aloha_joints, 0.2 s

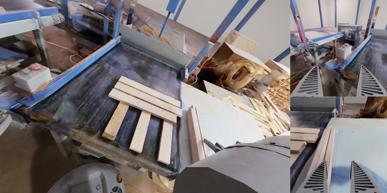R joints -113 9 70 -125 35 -32 32, 94 -672 83, 67 -40 -63, -51 -86 0, 74. L joints 128 -3 -8 -164 -5 17 -7, 350 253 194, 93 -2 -38, -2 -100 0, 119. Base. Head -29 51. Camera 68 -4 613, 54 -48 -69, -35 -87 33
[2.242, -0.056, -0.145, -2.856, -0.089, 0.300, -0.121, 0.99, -1.976, 0.155, 1.217, -2.189, 0.613, -0.550, 0.557, 0.62, 0.000, 0.000, 0.000, -0.500, 0.886]

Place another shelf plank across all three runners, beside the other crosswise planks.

[2.242, -0.056, -0.145, -2.856, -0.089, 0.300, -0.121, 0.99, -2.003, 0.128, 1.210, -2.149, 0.645, -0.518, 0.556, 0.62, 0.000, 0.000, 0.000, -0.500, 0.884]
